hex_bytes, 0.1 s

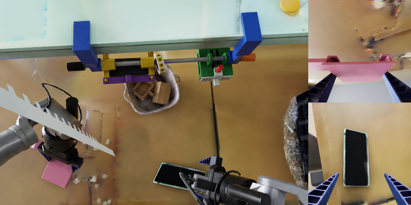R 152 850 -64, -50 85 14, 23 -2 97, 103. L -341 877 -21, -21 87 -45, 93 3 -38, 94. Camera 924, 0 97 24, 100 0 0

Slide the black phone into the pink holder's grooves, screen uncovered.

7D57E48098187F57F20058008008008008008007D6
